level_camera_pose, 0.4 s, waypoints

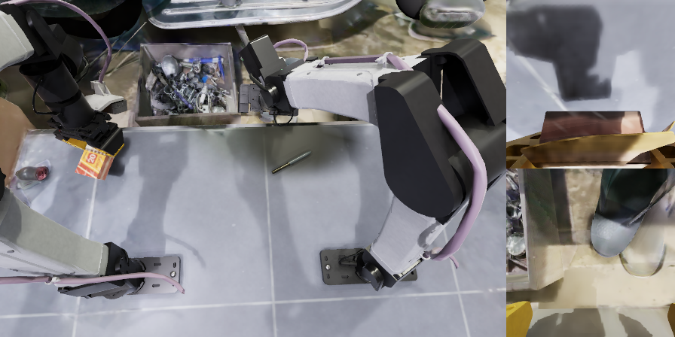R 46 552 354, -3 89 46, 100 4 -1, 93. L -319 485 194, -1 94 -33, 96 -8 -26, 52. Camera 719, 2 95 30, 100 -2 0
R512638338497589546600504499093 L420621299499594467596492474052

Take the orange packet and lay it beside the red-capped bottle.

R513647349503594533597505478094 L406627292484592464589497454048
